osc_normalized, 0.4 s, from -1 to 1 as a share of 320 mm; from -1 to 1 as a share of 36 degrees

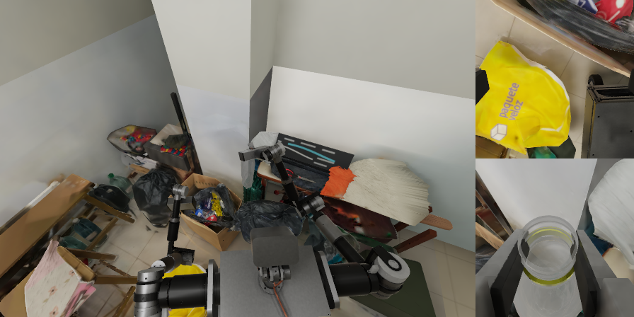R 669 2 609, 70 21 -68, 26 -96 -3, 23. L 464 407 298, -1 -4 -100, -1 -100 4, 82. Camera -88 80 1476, 63 -1 -77, -6 -100 -3

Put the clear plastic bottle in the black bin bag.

[-0.230, -0.331, 0.166, 0.142, 0.076, 0.243, 0.55, 0.000, 0.000, 0.000, 0.000, 0.000, 0.000, -1.00]
